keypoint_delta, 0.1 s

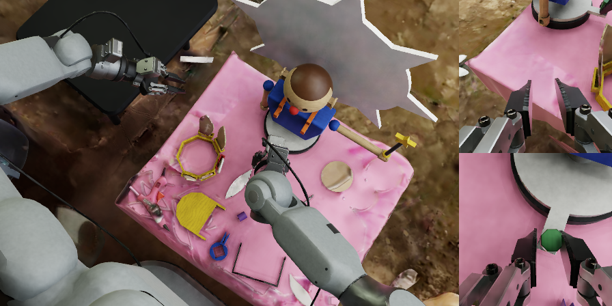R 114 1234 329, 13 86 49, 97 -2 -23, 23. L -122 1145 482, 76 64 0, 1 -1 -100, 21. Camera 1275, 0 97 26, 100 0 0

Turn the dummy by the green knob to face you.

R495499501502500499493501501 L500500500500501504500500495
